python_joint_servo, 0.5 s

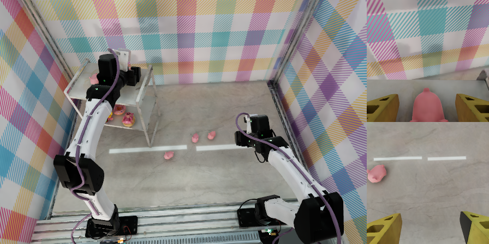R joints 9 64 45 -32 5 6, 307 -274 150, 63 0 -78, 1 -100 0, 57. L joints -11 99 105 -28 1 1, 519 204 370, 90 -18 -39, -20 -98 -1, 51. Camera -161 28 977, 56 -3 -83, -6 -100 0
right.servo_j([0.154, 1.119, 0.788, -0.558, 0.081, 0.109])
right.gripper.move(0.057)
left.servo_j([-0.188, 1.734, 1.833, -0.489, 0.015, 0.016])
left.gripper.move(0.051)

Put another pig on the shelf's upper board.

right.gripper.move(0.058)
left.servo_j([-0.149, 1.335, 1.629, -0.670, 0.210, 0.094])
left.gripper.move(0.052)
